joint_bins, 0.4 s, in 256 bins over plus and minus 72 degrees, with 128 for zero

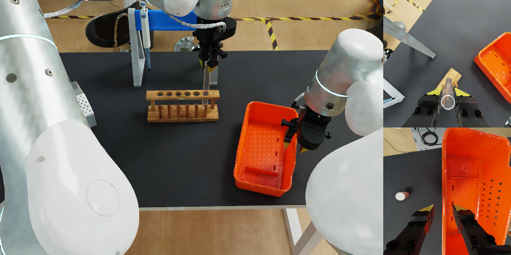R joints -124 63 -45 115 -55 70 -63, 619 -286 70, 3 12 -99, 27 95 13, 40. L joints 136 36 -9 82 59 24 -77, 832 -41 196, 0 0 -100, -82 -57 0, 20. Camera 53 32 854, 64 -2 -77, -3 -100 0

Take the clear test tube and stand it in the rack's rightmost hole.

128 128 128 128 128 129 129 0 128 128 128 128 128 127 128 116
